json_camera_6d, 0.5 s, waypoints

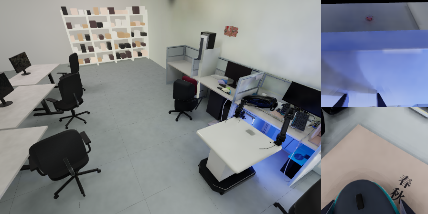R 1808 72 2242, 42 17 89, 88 18 -45, 68. L 1474 178 2678, 80 20 57, 43 48 -77, 32. Camera 1719, 0 -83 -55
{"right": {"position": [1.808, 0.072, 2.242], "rotation": [0.237, -0.968, 0.078, 0.877, 0.179, -0.445], "gripper": 0.068}, "left": {"position": [1.474, 0.178, 2.678], "rotation": [0.425, -0.854, -0.301, 0.426, 0.482, -0.766], "gripper": 0.032}}

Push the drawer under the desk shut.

{"right": {"position": [1.807, 0.075, 2.260], "rotation": [0.236, -0.970, 0.055, 0.877, 0.188, -0.443], "gripper": 0.057}, "left": {"position": [1.502, 0.166, 2.688], "rotation": [0.393, -0.859, -0.328, 0.435, 0.487, -0.757], "gripper": 0.032}}
